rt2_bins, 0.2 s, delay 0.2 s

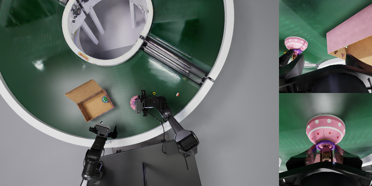R 364 -73 59, 10 53 -84, -98 17 0, 42. L 280 128 156, 58 -29 -76, 50 87 4, 80. Camera 380 -85 1189, 4 -2 -100, -26 -97 1

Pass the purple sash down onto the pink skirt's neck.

0 128 128 127 128 128 128 140 128 128 128 128 128 128 15
